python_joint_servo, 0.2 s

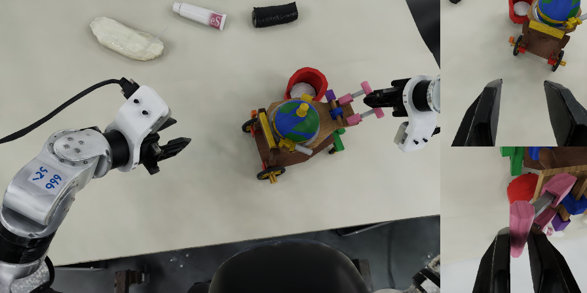R joints -115 -73 108 39 -77 -61 -30, 363 -272 164, 46 26 -85, -13 97 22, 13. L joints -78 76 -23 -12 -74 71 -31, 306 87 236, 42 -69 -59, -85 -52 0, 36. Camera 94 49 686, 37 -5 -93, -13 -99 0
right.servo_j([-2.011, -1.267, 1.888, 0.688, -1.341, -1.067, -0.518])
right.gripper.move(0.013)
left.servo_j([-1.369, 1.334, -0.398, -0.216, -1.294, 1.235, -0.536])
left.gripper.move(0.036)

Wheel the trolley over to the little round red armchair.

right.servo_j([-2.002, -1.224, 1.921, 0.771, -1.413, -1.056, -0.626])
right.gripper.move(0.006)
left.gripper.move(0.038)
